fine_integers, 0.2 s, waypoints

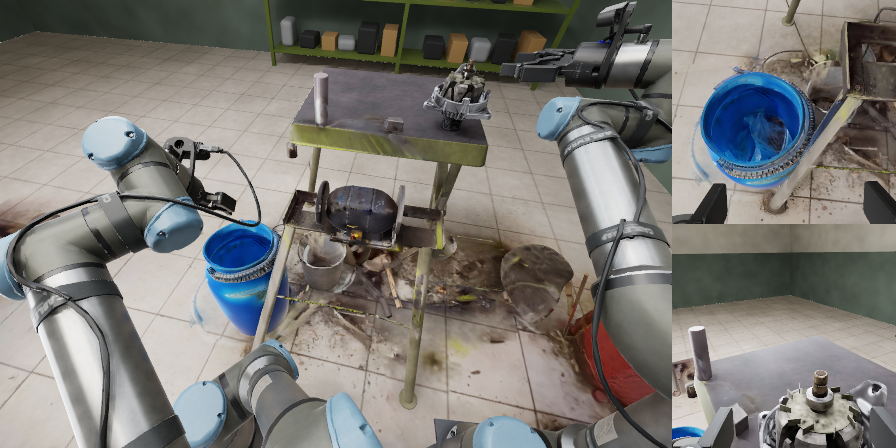R 618 -273 1111, 58 79 -21, 81 -59 0, 88. L 374 364 836, 49 -2 -87, -1 -100 1, 88. Camera -96 37 1331, 68 5 -73, 9 -100 2
61767,-27292,111139,-18505,-9413,-15012,8760,37387,36440,83577,30225,-140,7917,8760

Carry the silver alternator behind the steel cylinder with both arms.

61769,-27292,111124,-18508,-9404,-15014,8760,39076,35988,85856,30157,-626,8257,8760
